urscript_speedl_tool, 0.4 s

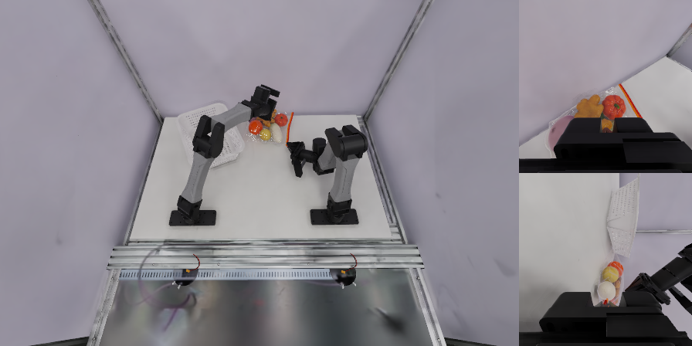R 128 903 705, -84 27 47, -23 -96 13, 11. L 35 853 846, 45 62 65, 82 0 -57, 0. Camera 955, -2 86 51, 100 2 0

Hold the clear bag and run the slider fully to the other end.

speedl(in_tool([0.074, -0.021, -0.044, 0.12, -0.69, 0.20]), a=5) # right
rq_move(255) # right
speedl(in_tool([-0.002, -0.003, -0.231, 0.00, -0.07, 0.00]), a=5) # left
rq_move(255) # left
